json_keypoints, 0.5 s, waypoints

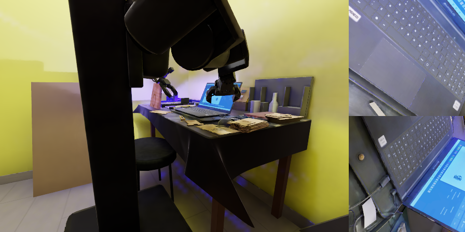R 310 -90 131, 54 66 -52, 80 -60 8, 100. L 262 368 126, 41 -47 -78, -79 -61 -5, 100. Camera -208 -630 198, 42 89 -20, 91 -43 0
{"right": {"points": [244.8, -169.0, 193.1, 262.1, -54.1, 126.0, 357.8, -125.7, 135.2]}, "left": {"points": [213.0, 424.1, 220.3, 214.9, 331.4, 123.4, 309.5, 404.3, 129.3]}}

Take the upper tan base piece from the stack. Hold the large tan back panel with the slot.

{"right": {"points": [175.2, -109.9, 116.3, 140.7, -5.5, 39.6, 256.6, -35.9, 39.6]}, "left": {"points": [157.4, 443.5, 153.6, 123.7, 365.5, 49.8, 235.3, 409.1, 50.0]}}
